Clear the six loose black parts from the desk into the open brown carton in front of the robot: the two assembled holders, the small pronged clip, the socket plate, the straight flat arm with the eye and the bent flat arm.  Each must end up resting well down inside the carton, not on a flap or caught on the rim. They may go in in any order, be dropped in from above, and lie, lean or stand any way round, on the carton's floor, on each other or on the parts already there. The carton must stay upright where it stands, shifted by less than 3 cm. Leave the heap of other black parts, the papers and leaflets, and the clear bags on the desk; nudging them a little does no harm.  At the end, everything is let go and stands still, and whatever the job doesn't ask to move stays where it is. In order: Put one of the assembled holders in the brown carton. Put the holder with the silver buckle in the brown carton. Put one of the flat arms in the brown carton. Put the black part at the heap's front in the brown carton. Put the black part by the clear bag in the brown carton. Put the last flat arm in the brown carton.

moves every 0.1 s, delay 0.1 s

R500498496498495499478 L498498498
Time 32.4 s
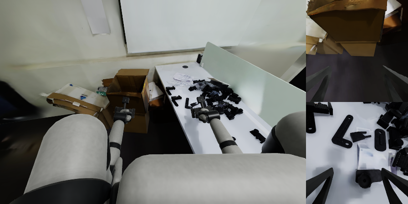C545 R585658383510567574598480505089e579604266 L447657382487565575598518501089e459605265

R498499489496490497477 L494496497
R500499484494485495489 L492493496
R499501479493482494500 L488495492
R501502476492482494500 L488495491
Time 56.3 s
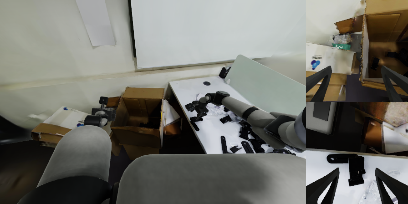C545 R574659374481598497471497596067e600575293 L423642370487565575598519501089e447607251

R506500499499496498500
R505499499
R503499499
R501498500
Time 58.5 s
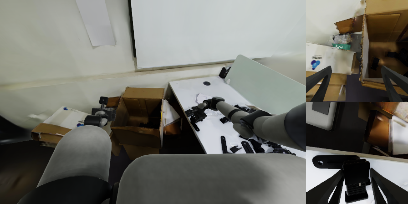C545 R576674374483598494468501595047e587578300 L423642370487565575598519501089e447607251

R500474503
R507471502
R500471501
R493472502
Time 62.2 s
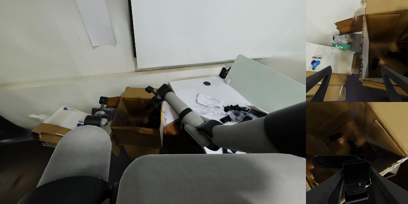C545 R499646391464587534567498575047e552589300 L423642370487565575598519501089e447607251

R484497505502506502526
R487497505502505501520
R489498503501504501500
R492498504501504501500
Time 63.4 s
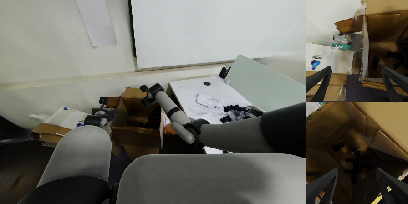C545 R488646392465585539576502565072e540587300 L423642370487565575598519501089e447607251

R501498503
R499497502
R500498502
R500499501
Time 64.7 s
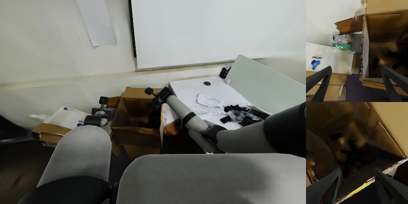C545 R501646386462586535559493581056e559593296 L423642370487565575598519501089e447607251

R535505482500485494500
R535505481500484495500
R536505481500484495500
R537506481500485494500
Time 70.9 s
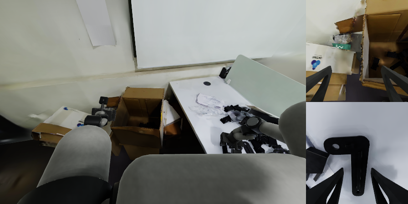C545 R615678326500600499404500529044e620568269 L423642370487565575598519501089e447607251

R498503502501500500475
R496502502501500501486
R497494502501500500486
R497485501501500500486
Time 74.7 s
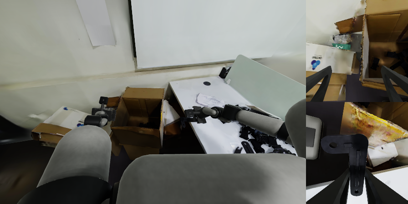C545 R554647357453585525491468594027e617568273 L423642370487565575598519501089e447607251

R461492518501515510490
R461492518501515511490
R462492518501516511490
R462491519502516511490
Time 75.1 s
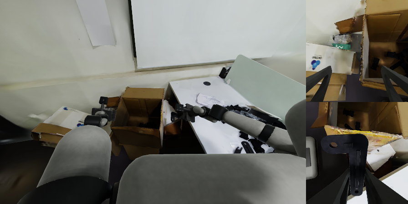C545 R541646363449579535517470594027e611577276 L423642370487565575598519501089e447607251

R462491519502516511490
R463492518501516511490
R464493518501516510490
R465494519501516510490
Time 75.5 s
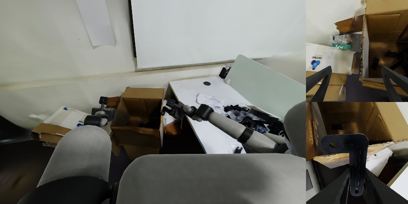C545 R527643370448571547541473587027e601588277 L423642370487565575598519501089e447607251

R464495519500516511490
R465494519500517511490
R465494518501517510490
R465495518501517510490
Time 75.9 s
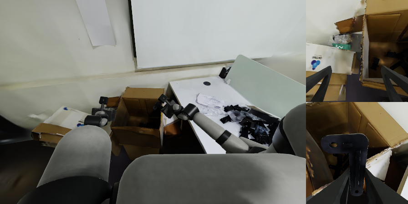C545 R514643377451565558563481575027e585598279 L423642370487565575598519501089e447607251

R466495518500517510490
R469494518500516509490
R473493516501514508490
R480494513501511507490
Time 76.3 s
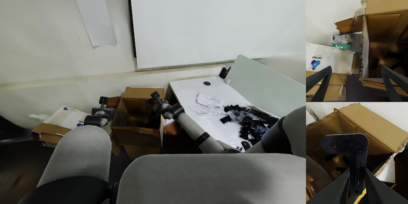C545 R501642383457560567579491560027e568604280 L423642370487565575598519501089e447607251

R484495511501509505529
R488495510502508504529
R490495509502507504521
R494496508501506503500
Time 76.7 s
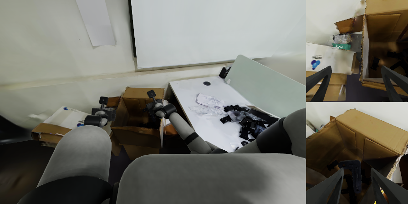C545 R494642386460558571586497551052e557605280 L423642370487565575598519501089e447607251

R496497507501506502500e480502496
R495495507502505502500e479502495
R493497505501504503500
R492498505500504503500
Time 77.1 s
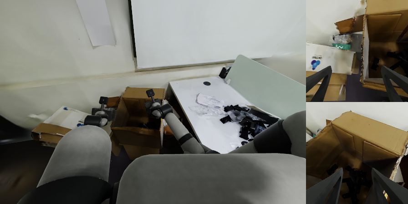C545 R492642388463556574589499545053e551606279 L423642370487565575598519501089e447607251

R497497505501504501500
R500496504
R502497503e494501497
R502498502e494501497
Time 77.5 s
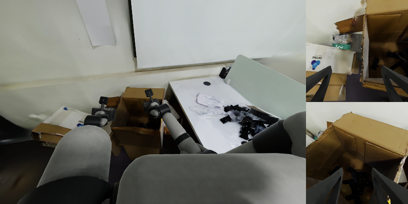C545 R490642388464556574590500543053e548605279 L423642370487565575598519501089e447607251

R501497502
R501496502
R501496503
R501497502
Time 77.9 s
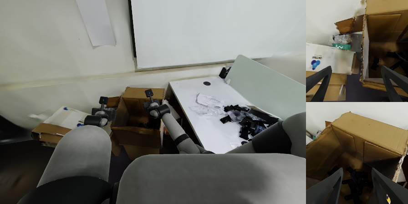C545 R491642389465556575590500543053e547605279 L423642370487565575598519501089e447607251

hold
hold
hold
hold
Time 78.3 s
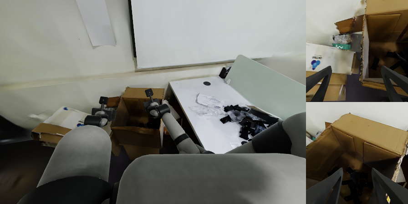C545 R491641389465556575591500542053e548606279 L423642370487565575598519501089e447607251

hold
R507501496499497499500
R515502491499494497500
R527507485497492493500
R532510481496490492500
R532506482497489492500
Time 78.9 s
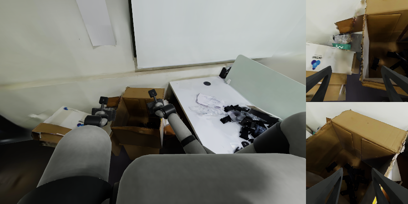C545 R498641386462558572587496549053e555607277 L423642370487565575598519501089e447607251

R532506481498489492500
R532507480497489492500
R533508480496489492500
R533507482497489492500
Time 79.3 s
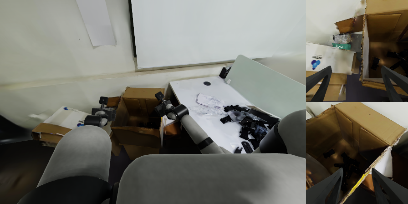C545 R511642379458564565578490562053e571607274 L423642370487565575598519501089e447607251

R535506482497489491500
R534507481497490491500
R535506482497490492500
R535506481497490492500
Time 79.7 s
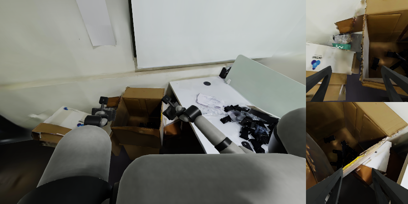C545 R523644372455570556566484573053e587602272 L423642370487565575598519501089e447607251

R536504484498490492500
R534504483497490492500
R535504483497490492500
R535504483498490492500
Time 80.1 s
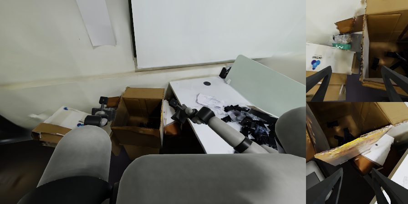C545 R536646365456576547553480582053e600594269 L423642370487565575598519501089e447607251

R536504483497490492500
R535505482497489492500
R535504483497490492500
R535504483497490492500
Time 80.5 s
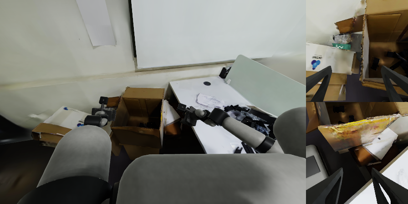C545 R549647358457582539538477590053e611585266 L423642370487565575598519501089e447607251

R535504482497490493500
R535504482497490493500
R535505480497490492500
R535506479496490492500
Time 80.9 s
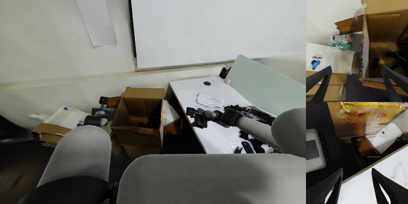C545 R562648353460586531522476595053e619574264 L423642370487565575598519501089e447607251

R535506480496491492500
R536506482497491492500
R538507481497490492500
R539507481497491492500
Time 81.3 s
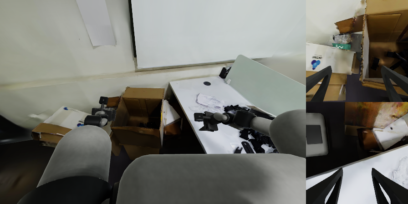C545 R573649346465591523506477597053e624563262 L423642370487565575598519501089e447607251

R539506482497491491500
R538507481497490491500
R537507482497491492500
R538507482497491492500
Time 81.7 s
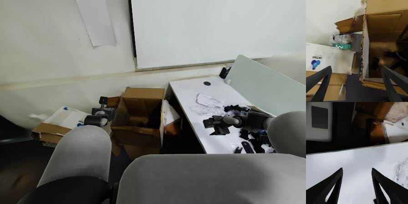C545 R587652339471594516489480597053e626554261 L423642370487565575598519501089e447607251

R538507482497490491500
R537507482497491491500
R536508482497491492500
R537509482497491492500
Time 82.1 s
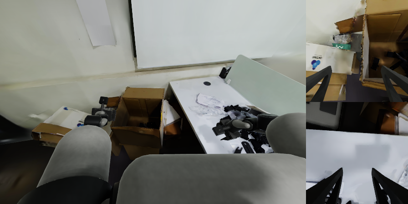C545 R600655332480597510473485595053e627549261 L423642370487565575598519501089e447607251

R537509483497491492500
R535508484498491492500
R532508485498492493500
R527507488498493494500
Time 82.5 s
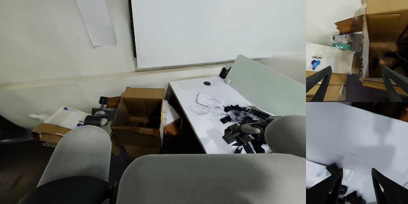C545 R613659326489599504459492591053e627547261 L423642370487565575598519501089e447607251

R523505491499494495500
R513503495500497498500
R512502496500498498500
R512502496500497498500
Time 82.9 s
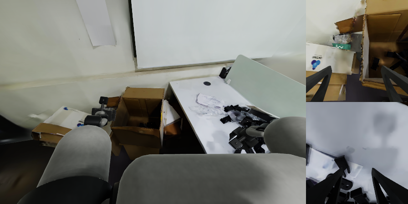C545 R620661322494600501452496587053e628547261 L423642370487565575598519501089e447607251

R513502496500498497500
R512502496500498498500
R510501497500498498500
R511501497
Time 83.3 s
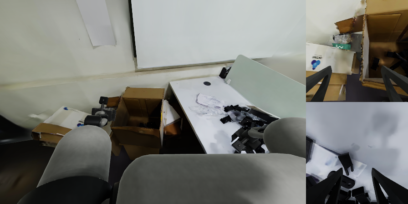C545 R623662320497600500448498585054e628547261 L423642370487565575598519501089e447607251

R509501498500499498500
R511501498500498498500
R507500498
R504500499
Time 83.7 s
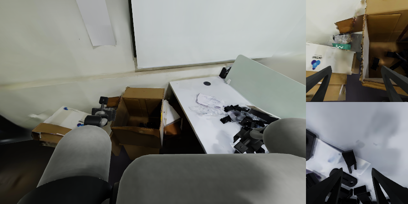C545 R626663319499600500446500584054e628548261 L423642370487565575598519501089e447607251

hold
R502499500
R502499500
R503499500
R502499500
hold
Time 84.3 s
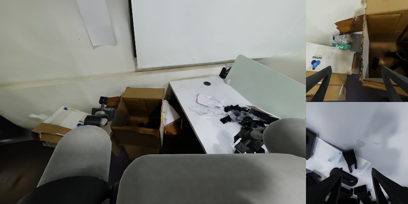C545 R626663320499600500446499584054e628548260 L423642370487565575598519501089e447607251

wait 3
R504505496501495500500
R506510492500490500500
R506518487499486500500
R502521490500484501500
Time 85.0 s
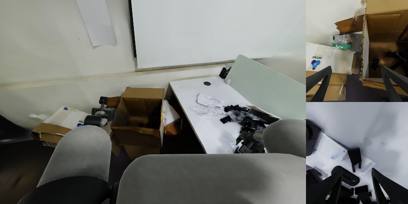C545 R630665317500600500438500578054e627550260 L423642370487565575598519501089e447607251

R498529492500488501500
R496535496500493501500
R492527499500497502500
R492515499
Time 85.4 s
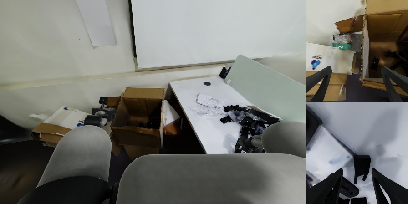C545 R631675315501600501426500568054e626561257 L423642370487565575598519501089e447607251

R496505501500500501460
R501503502500500500460
R497502503500500500475
R496502501500500500483
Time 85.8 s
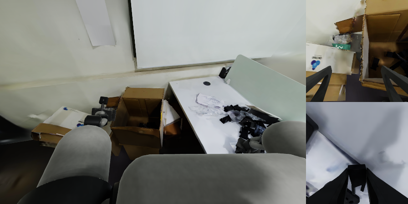C545 R631678315500600501426499567032e625565257 L423642370487565575598519501089e447607251

R497493501500500500483
R498484501500500500483
R499475501
R501471501
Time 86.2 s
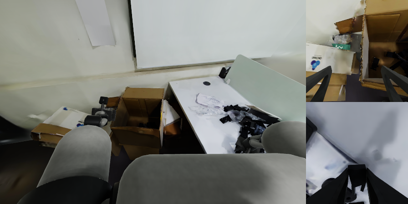C545 R629674316499600501426499568032e626561258 L423642370487565575598519501089e447607251

R495471503
R492472507
R495482507
R500493503
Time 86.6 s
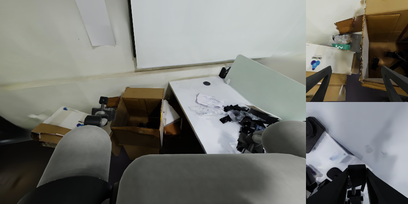C545 R626664317499600501426499567032e628549260 L423642370487565575598519501089e447607251

hold
hold
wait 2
R491498504499503502490
R482496508499504504490
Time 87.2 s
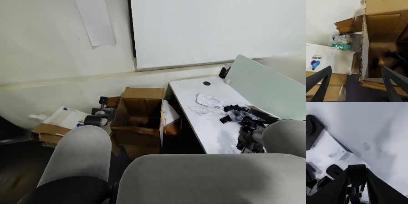C545 R626663317499600501427499568031e628548260 L423642370487565575598519501089e447607251

R473493514499505505490
R467491518499506506490
R466491519499506507490
R466492518499506507490
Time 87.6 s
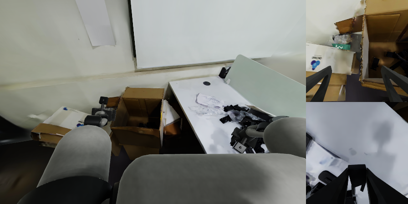C545 R616660322492600498433496574031e627550261 L423642370487565575598519501089e447607251

R466491518499507507490
R465491518500506507490
R466492518499506506490
R466492518499506506490
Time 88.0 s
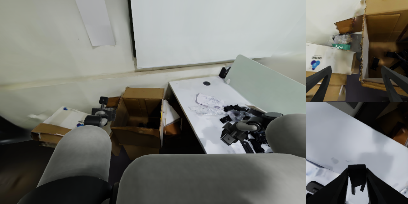C545 R603657328483598498441491580031e627554261 L423642370487565575598519501089e447607251

R465491518499506507490
R465491517499506507490
R465492518499507507490
R464492518499506507490
